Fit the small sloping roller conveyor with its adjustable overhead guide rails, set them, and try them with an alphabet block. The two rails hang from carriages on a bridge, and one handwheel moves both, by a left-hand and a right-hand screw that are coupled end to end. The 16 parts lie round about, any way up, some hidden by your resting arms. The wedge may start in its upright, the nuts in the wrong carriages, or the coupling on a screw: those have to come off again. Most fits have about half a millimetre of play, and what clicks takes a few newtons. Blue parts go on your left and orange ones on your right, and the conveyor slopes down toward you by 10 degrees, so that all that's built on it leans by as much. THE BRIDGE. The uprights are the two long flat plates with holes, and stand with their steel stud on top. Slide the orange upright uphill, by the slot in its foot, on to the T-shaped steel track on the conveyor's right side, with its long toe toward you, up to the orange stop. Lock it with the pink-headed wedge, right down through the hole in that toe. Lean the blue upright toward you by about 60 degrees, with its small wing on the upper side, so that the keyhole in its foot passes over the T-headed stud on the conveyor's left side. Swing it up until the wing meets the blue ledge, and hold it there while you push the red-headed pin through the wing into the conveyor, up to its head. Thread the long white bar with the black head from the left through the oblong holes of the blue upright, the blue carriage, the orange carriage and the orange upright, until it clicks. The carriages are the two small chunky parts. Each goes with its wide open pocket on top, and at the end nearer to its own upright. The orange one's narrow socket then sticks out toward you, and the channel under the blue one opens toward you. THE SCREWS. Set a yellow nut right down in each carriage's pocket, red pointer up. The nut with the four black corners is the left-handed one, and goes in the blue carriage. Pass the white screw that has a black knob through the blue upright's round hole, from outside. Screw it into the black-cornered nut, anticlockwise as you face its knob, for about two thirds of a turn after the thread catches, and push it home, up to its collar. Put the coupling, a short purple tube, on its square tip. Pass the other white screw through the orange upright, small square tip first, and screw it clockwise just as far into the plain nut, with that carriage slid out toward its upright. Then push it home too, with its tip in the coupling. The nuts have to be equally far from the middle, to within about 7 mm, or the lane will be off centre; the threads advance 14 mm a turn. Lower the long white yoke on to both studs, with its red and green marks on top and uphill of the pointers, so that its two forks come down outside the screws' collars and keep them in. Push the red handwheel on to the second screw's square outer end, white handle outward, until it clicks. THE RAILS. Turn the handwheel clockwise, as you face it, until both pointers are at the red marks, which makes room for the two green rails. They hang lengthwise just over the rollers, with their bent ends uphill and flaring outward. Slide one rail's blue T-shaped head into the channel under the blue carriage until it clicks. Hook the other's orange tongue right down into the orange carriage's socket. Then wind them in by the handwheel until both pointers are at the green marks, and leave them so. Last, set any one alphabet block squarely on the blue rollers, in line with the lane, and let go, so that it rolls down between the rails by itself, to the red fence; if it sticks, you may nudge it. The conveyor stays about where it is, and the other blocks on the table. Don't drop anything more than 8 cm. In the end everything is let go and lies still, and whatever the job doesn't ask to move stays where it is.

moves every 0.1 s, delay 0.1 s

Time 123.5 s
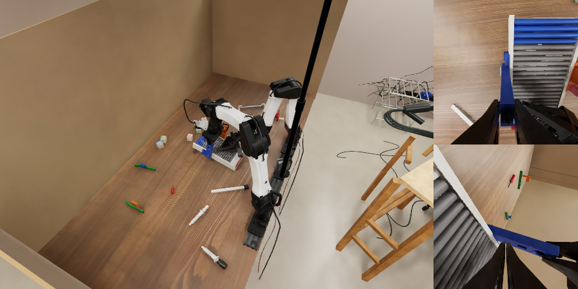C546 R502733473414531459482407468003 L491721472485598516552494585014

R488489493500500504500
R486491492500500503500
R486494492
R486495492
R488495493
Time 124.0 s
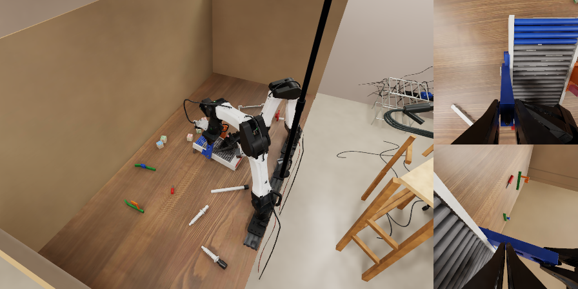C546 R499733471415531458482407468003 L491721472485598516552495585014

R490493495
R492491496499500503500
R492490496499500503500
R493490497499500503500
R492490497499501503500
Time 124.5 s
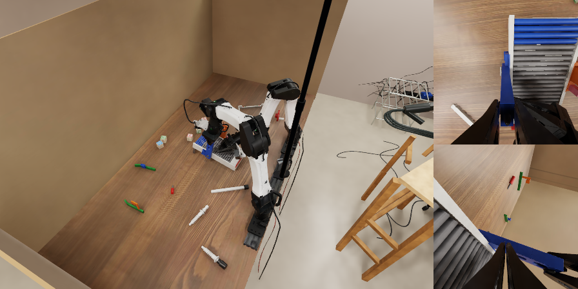C546 R498734470414531458483407468003 L491721472485598516552495585014

R495493497
R497496498
R498498499
R498498500
hold
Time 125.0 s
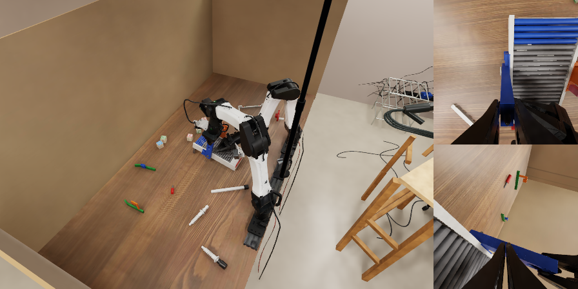C546 R497732470414529458484407468003 L491721472485598516552495585014

hold
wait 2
R498500501
R495500503
R494500503
R494501505
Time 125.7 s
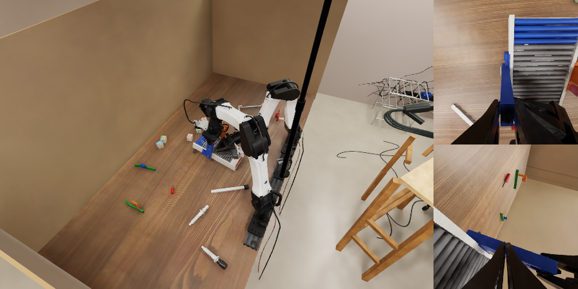C546 R495732469413528459485406469003 L491721472485598516552495585014

R494501507
R494502508
R494500510501501500500
R495500511501502500500
R494498514502504501500
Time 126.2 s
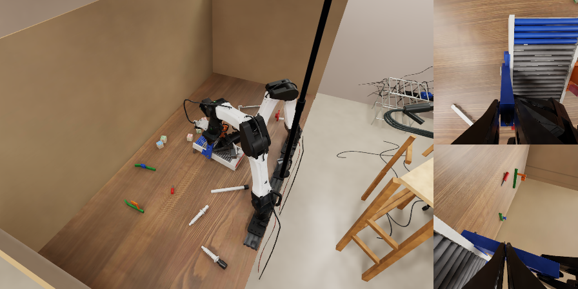C546 R494731470414528458485406469003 L491721472485598516552495585014

R494497514502504501500
R494498513502503501500
R494497513502503501500
R494497513501503501500
R494497513501504501500
R494498513501504501500
R494497513502504501500
R494497512502504501500
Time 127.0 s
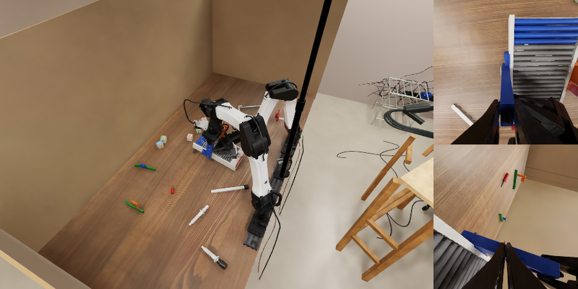C546 R494731470414528457485406469003 L491721472485598516552495585014

R494497512501505501500
R494497512501505502500
R495497512501506502500
R495497512501506501500 L499499501500500501516
R495497511501506501500 L499498501501500501516
R495497511501505502500 L502482500501500501512
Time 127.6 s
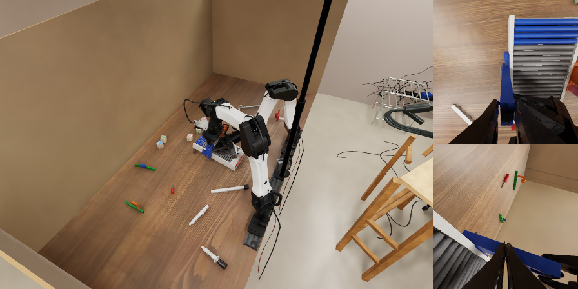C546 R494732470415528456485406468003 L491718471483597518552494585028

R495497511501505501500 L505473499500501500500
R495497511501505501500 L496479500500509496500
R495497511501505501500 L485485502502516493500
R495497510501505501500 L475494496503523491505
R495497510501506501500 L467502492503526490505
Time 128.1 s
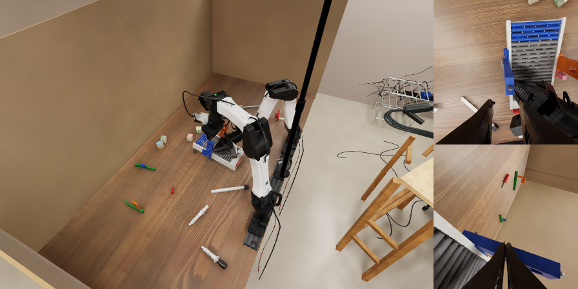C546 R494732470415528456485406468003 L487704467489597523562488578032

R495497510501506502500 L465512489504529489506
R495497510501506501500 L466516489506530490500
R495497511501506501500 L474516495505525492500
R495497511501506501500 L474517494508523494500
R495497510501506501500 L471519490510523495500
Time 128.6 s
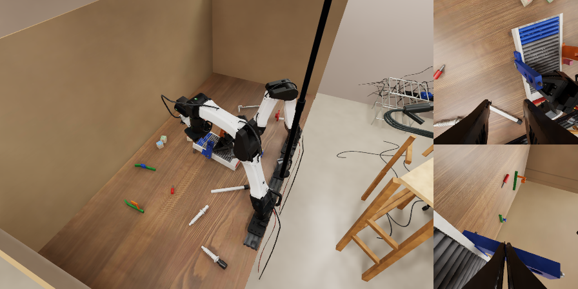C546 R494732470415528456485406468003 L476702458503595532579478558036

R495497510501506502500 L473521489509520495500
R495497511501506501500 L472528486509519496506
R495497511501506501500 L474533486511519496506
R495497511501506501500 L477536487510518496500
R495497510501506501500 L477542483511517496500
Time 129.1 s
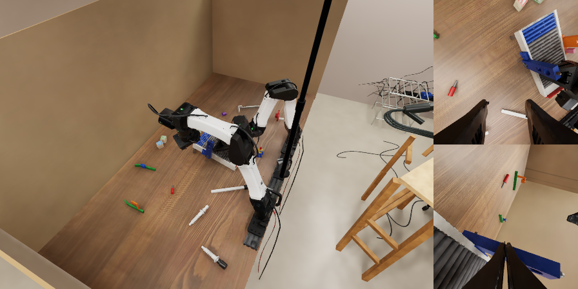C546 R494732470415528456485406468003 L465705449507590543588474539042

R495497510501506501500 L478545482512517498500
R495497511501506501500 L480543483512515498500
R495497511501506501500 L482544482512514499500
R495497510501506502500 L483547482514514500500
R495497511501506501500 L485548481513513500500
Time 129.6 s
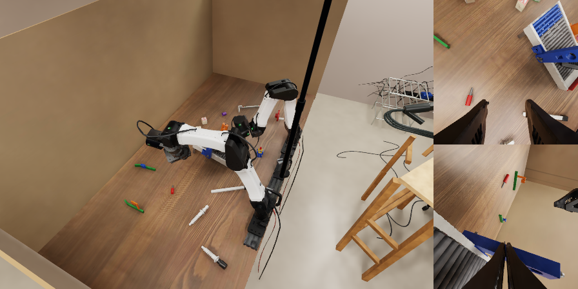C546 R494732470415528456485406468003 L457713438507583555594477523042

R495497511501506501500 L486550480513512501500
R495497510501506501500 L487550480514512503500
R495497510501506501500 L488550480514511503500
R495497511501506501500 L490552478514510504500
R495497511501506501500 L491554478514509505500
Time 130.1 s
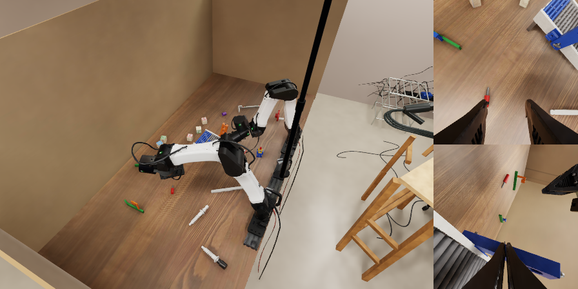C546 R494732470415528456485406468003 L450723428503576565598486512042

R495497510501506501500 L494554478514509505500
R495497510501506501500 L496554479512507503500
R495497511501506501500 L498551481510505502500
R495497511501506501500 L500548485508503501500
R495497510501506502500 L501543488508502499500
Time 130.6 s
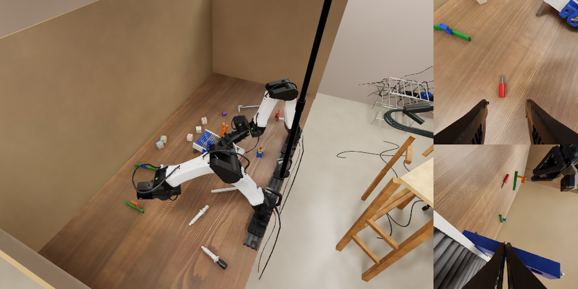C546 R494732470415528456485406468003 L446735417496569572600499506042

R495497510501506502500 L503540491507501497500
R495497511501506501500 L504535496506501495500
R495497511501506501500 L504534502506501495500
R495497510501506501500 L503534507505501495500
R495497510501506501500 L504535508505501494500
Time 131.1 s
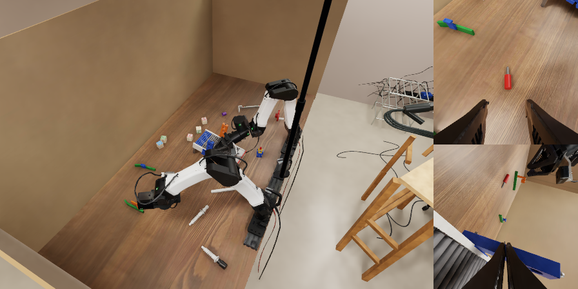C546 R494732470415528456485406468003 L445739415493568573600505505042

R495497511501506501500 L505535508505501493500
R495497511501506501500 L505535508505501493500
R495497510501506501500 L506535509505501493500
R495497510501506501500 L506535510505501493500
R495497511501506501500 L508532510504501492500
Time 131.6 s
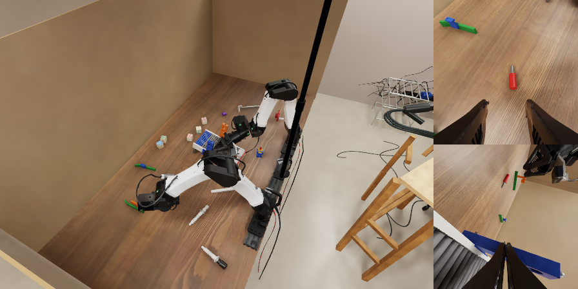C546 R494732470415528456485406468003 L443742415491567574600508505042

R495497511501506501500 L509530509504501491500
R495497510501506501500 L509528509504501491500
R495497511501506501500 L509528508504501491500
R495497511501506502500 L509528508504501491500
R495497510501506501500 L509528508504501491500
R495497510501506501500 L508524507504501492500
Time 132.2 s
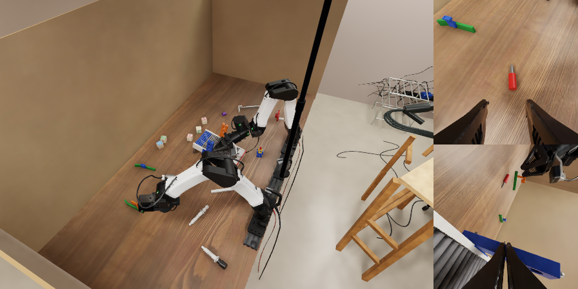C546 R494732470415528456485406468003 L444746416494566575600504504042

R495497511501506501500 L505516505503500495500
R495497511501506501500 L502508503502500497500
R495497510501506501500 L501503501
R495497510501506501500
R495497511501506502500
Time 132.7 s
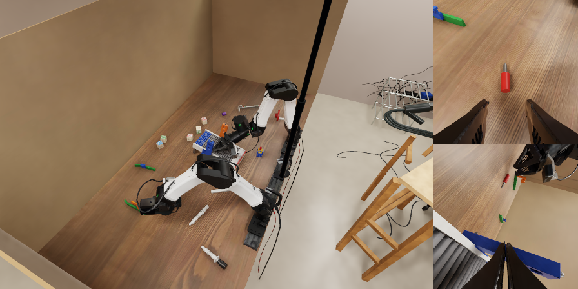C546 R494732470415528456485406468003 L446750418497564577600500504042

R495497511501506501500
R495497511501506501500
R495497510501506501500
R495497510501506501500 L498499499
R495497511501506501500 L498499499
R495497511501506501500 L498499499
R495497510501506501500 L498498499
R495497510501506501500 L498498499
R495497511501506501500 L498498500
R495497510501506501500 L498499500
R495497510501506502500
R495497511501506501500
R495497511501506501500
R495497510501506501500
R495497510501506502500 L499504505499498500500
R495497511501506501500 L497509511499496499500
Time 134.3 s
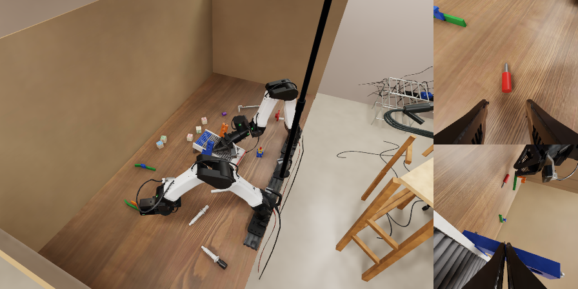C546 R494732470415528456485406468003 L444749418494564577600503505042

R495497511501506501500 L501513514499496498500
R495497510501506501500 L509516513499497494500
R495497511501506501500 L510516509498498494500
R495497511501506501500 L508513505498498496500
R495497511501506502500 L508514504498498496500
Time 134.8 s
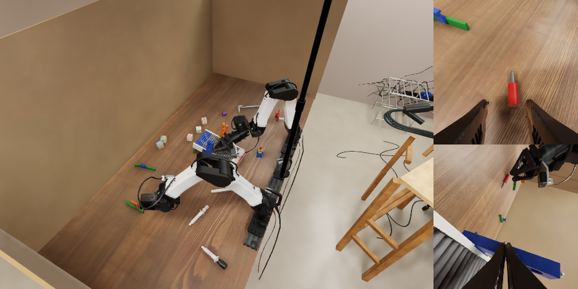C546 R494732470415528456485406468003 L442752423493564577600503507042

R495497511501506501500 L509515504498499496500
R495497511501506501500 L508515505498500497500
R495497510501506501500 L508516505498500497500
R495497510501506501500 L509514504499500496500
R495497511501506501500 L509510502499499496500
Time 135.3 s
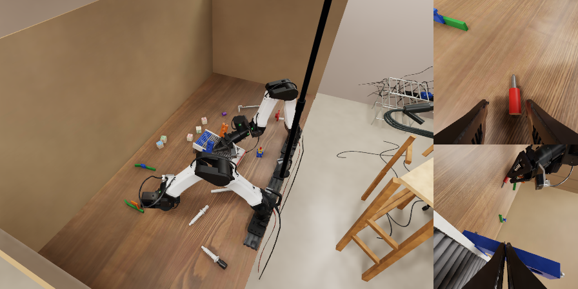C546 R494732470415528456485406468003 L442753425493564576600503507042

R495497511501506501500 L509508501499499497484
R495497510501506502500 L509508501499500497484
R495497510501506501500 L509507501499500497492
R495497511501506501500 L508506500
R495497511501506501500 L508506500
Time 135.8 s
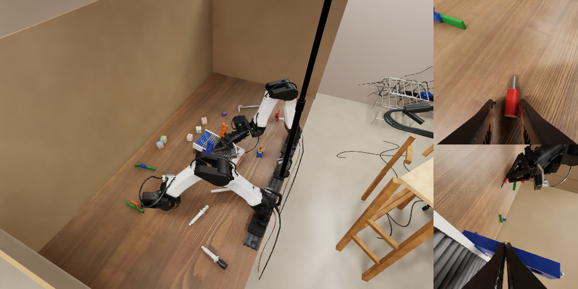C546 R494732470415528456485406468003 L442754425493564577600503507027

R495497511501506501500 L508506500
R495497511501506501500 L507506500499500498493
R495497510501506501500 L504504500499500499493
R495497510501506501500 L501502499
R495497511501506501500
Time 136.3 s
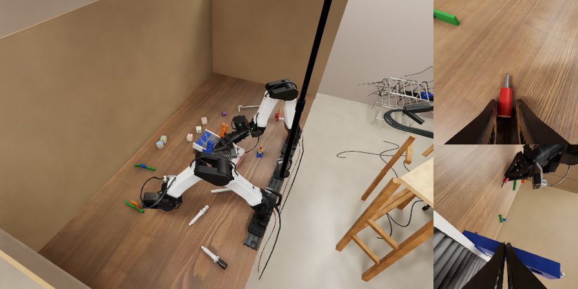C546 R494732470415528456485406468003 L445756425495565576600500507020

R495497510501506501500
R495497511501506502500
R495497511501506502500 L500499500500500500480
R495497510501506501500 L500499500500500500480
R495498511501506501500 L500499500500500500487
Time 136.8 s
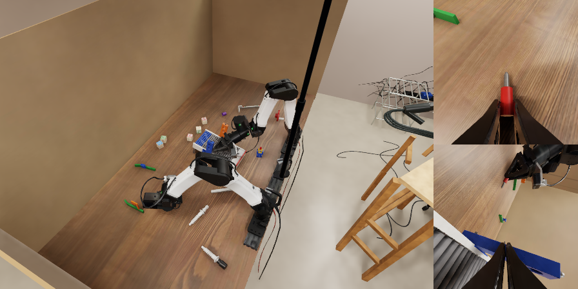C546 R494732470415528456485406468003 L444756425495565576600500507013

R495497511501506501500 L500499500500500500487
R495497510501506501500 L500499500500500500487
R495497510501506501500
R495497510501506501500
R495497511501506502500
R495497511501506502500
R495497511501506501500
R495497511501506501500
R495497510501506501500
R495497511501506501500
R495497510501506501500
R495497511501506501500
R495497510501506501500 L497479503501502503490
R495497510501506501500 L494458506501504507490
R495497511501506502500 L497457519504510511490
R495497511501506502500 L497459532506516516490
R495497511501506501500 L501469532507516514490
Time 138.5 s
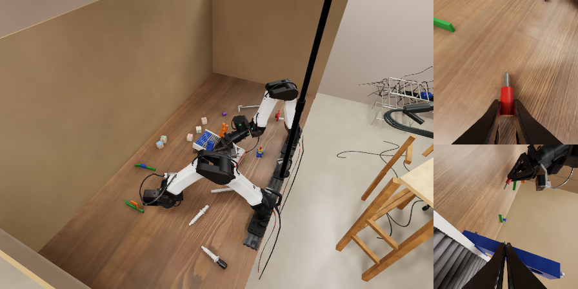C546 R494732470415528456485406468003 L448750431501564577600501498013

R495497511501506501500 L508478534508518511490
R495497511501506501500 L510481535509518511490
R495497511501506501500 L509483535509518511490
R495497510501506501500 L513485537510518509490
R495497511501506501500 L515486538511519509490
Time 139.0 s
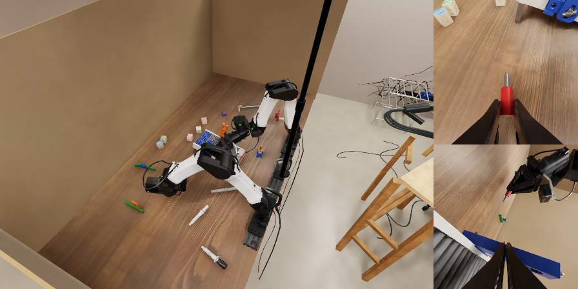C546 R494732470415528456485406468003 L456746444515559579597508476013

R495497510501506501500 L515489536511517508490
R495497511501506501500 L517492536510518507490
R495497510501506501500 L520494535510517505490
R495497510501506501500 L516494530509515505490
R495497511501506501500 L514495526508513505490
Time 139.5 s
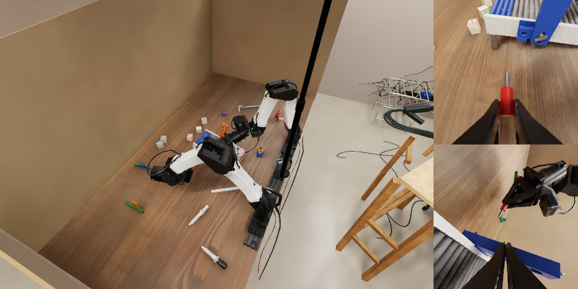C546 R494732470415528456485406468003 L466744457530555578588514456013

R495497511501506502500 L511496522507512505490
R495497510501506502500 L505497516506508504490
R495497511501506501500 L503498514506506503490
R495498511501506501500 L502498512506505502490
R495497511501506501500 L504499513505504501490
